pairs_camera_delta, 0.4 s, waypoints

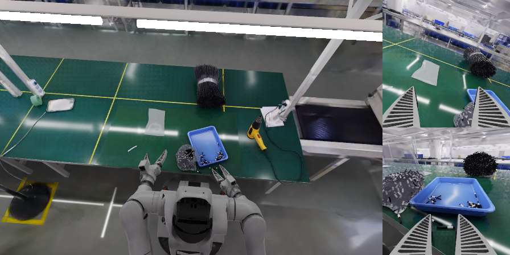R 180 292 1413, -44 -54 72, 89 -37 26, 50. L -218 162 1257, 8 -58 81, 95 -20 -24, 119. Camera 1374, 1 -55 -84

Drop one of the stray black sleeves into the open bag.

R: position x=-2 y=+5 z=+19 rotation rx=+0.0 ry=+0.1 rz=+0.1 grip=+1
